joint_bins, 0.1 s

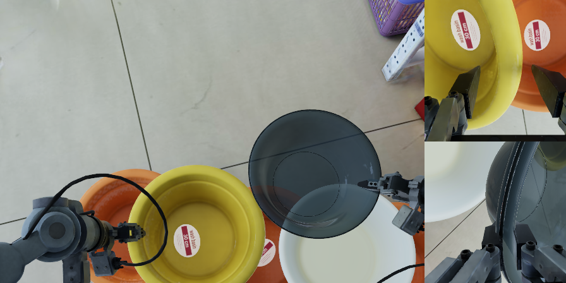R joints -93 -35 4 113 -36 17 24, 340 -306 352, 29 55 -78, 21 76 61, 10. L joints 38 -17 32 -124 56 -29 45, 280 175 239, 12 -33 -94, 0 94 -33, 53. Camera 92 10 1440, 31 -1 -95, -4 -100 0

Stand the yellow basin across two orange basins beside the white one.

129 128 125 132 127 125 128 0 126 134 125 123 122 126 129 137
